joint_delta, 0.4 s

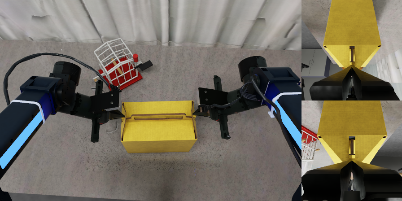R joints 3 112 84 -60 -44 -89, 365 -120 240, -2 71 -71, -100 -4 0, 0. L joints -5 107 76 -49 45 80, 356 98 239, 2 -72 -69, 100 2 0, 0. Camera 138 -3 873, 39 2 -92, 2 -100 -2

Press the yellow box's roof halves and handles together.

R520498485535502530500 L480503497527491470500
